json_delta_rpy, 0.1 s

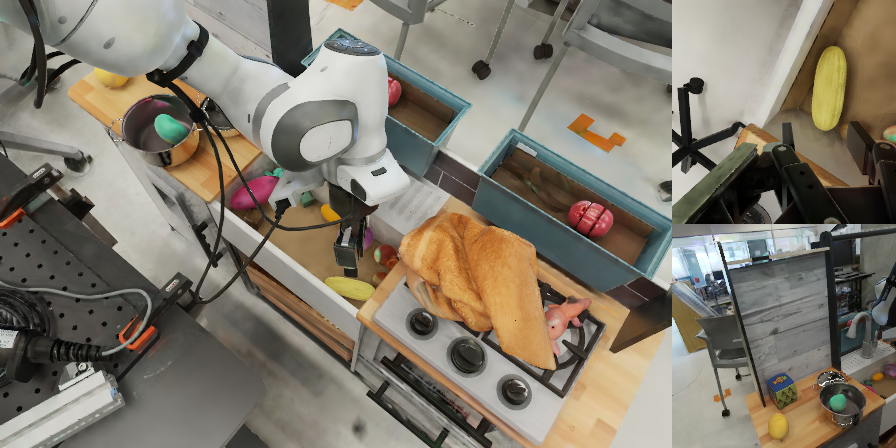R 573 -228 23, -30 -29 -91, 82 42 -40, 44. Camera 323 -401 766, 34 29 -90, 65 -76 0

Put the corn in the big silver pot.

{"arm": {"position": {"x": 5.2, "y": -1.9, "z": -8.0}, "rotation": {"roll": -0.2, "pitch": 0.0, "yaw": 0.7}, "grip": 0.49}}
